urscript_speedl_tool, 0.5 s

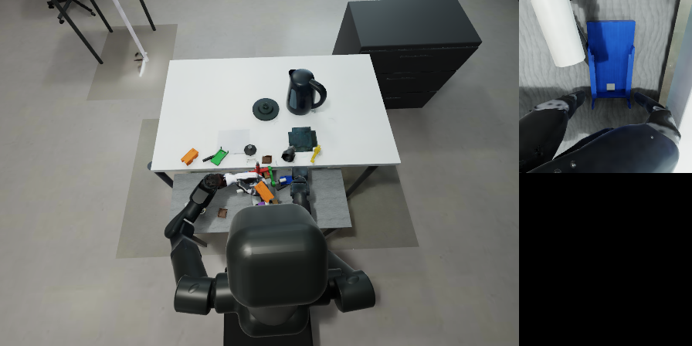R 164 1139 459, 7 100 1, -5 -1 100, 52, tips -1 93 169, -4 164 182, -10 98 117, -31 99 119, -48 100 120. L -4 957 334, 66 11 -74, 75 -2 66, 39, tips -7 107 159, -6 170 168, 8 110 110, 33 113 109, 41 114 111. Camera 1092, -1 92 40, 100 2 0

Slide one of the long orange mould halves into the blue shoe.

speedl(in_tool([0.025, 0.002, -0.001, -0.11, 0.19, 0.00]), a=5) # right
rq_move(55) # right
set_thumb([0.000, -0.007, 0.002]) # right
set_index([-0.001, 0.012, -0.002]) # right
set_middle([0.000, 0.000, 0.000]) # right
set_ring([0.000, 0.000, 0.000]) # right
set_little([0.000, 0.000, 0.000]) # right
speedl(in_tool([0.000, 0.000, 0.000, 0.00, 0.00, 0.00]), a=5) # left
rq_move(255) # left
set_thumb([0.000, 0.000, 0.000]) # left
set_index([0.000, 0.000, 0.000]) # left
set_middle([0.000, 0.000, 0.000]) # left
set_ring([0.000, 0.000, 0.000]) # left
set_little([0.000, 0.000, 0.000]) # left
